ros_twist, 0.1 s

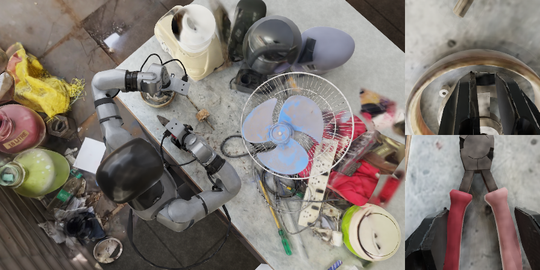R 168 83 22, -9 57 -82, 99 13 -2, 55. L 250 223 30, 5 -10 -99, -84 -54 2, 16. Camera 150 -93 938, 9 11 -99, 75 -66 -1

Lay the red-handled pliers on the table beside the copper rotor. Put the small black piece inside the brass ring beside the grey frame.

right_twist: {linear: {x: 0.000, y: 0.000, z: 0.000}, angular: {x: 0.00, y: 0.00, z: 0.00}}
right_gripper: {position: 0.041}
left_twist: {linear: {x: -0.002, y: 0.000, z: -0.004}, angular: {x: 0.00, y: 0.00, z: 0.00}}
left_gripper: {position: 0.000}
